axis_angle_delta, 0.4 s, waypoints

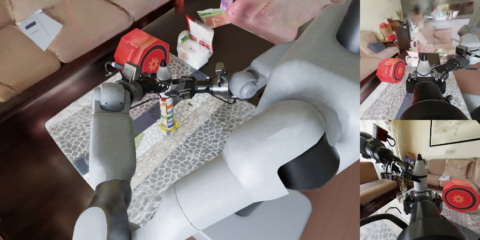R 460 -18 311, 85 46 -26, 47 -88 0, 58. L 463 -17 370, 12 -88 -46, -99 -13 -2, 56. Camera 28 449 992, 36 -46 -82, -79 -62 0

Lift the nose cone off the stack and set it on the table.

right rotation: 0.05 0.35 0.93 0.8; gripper: 1.7
left position: 0.0 -0.1 3.1; rotation: 0.27 0.55 -0.79 0.6; gripper: 1.5
